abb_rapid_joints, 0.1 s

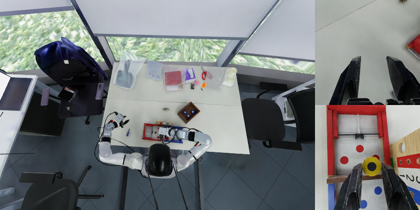R joints -93 -68 89 -40 77 35 0, 215 -12 85, 19 58 -79, 98 -11 15, 25. L joints -34 98 -54 12 -78 -3 -47, 297 267 95, 57 -58 -58, -68 -73 6, 37. Camera 70 26 1122, 32 0 -95, 5 -100 1
T_ROB_R: MoveAbsJ [-93.2,-68.2,89.1,-39.8,77.0,35.4,0.4], vmax, fine, tool0;
T_ROB_R: g_MoveTo 25.1;
T_ROB_L: MoveAbsJ [-33.8,98.4,-53.9,12.3,-77.8,-3.2,-47.5], vmax, fine, tool0;
T_ROB_L: g_MoveTo 36.8;

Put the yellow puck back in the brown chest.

T_ROB_R: MoveAbsJ [-94.1,-81.1,87.9,-43.4,70.1,30.5,10.3], vmax, fine, tool0;
T_ROB_R: g_MoveTo 0.0;
T_ROB_L: MoveAbsJ [-33.9,99.5,-54.0,15.8,-79.9,0.7,-46.4], vmax, fine, tool0;
T_ROB_L: g_MoveTo 36.3;
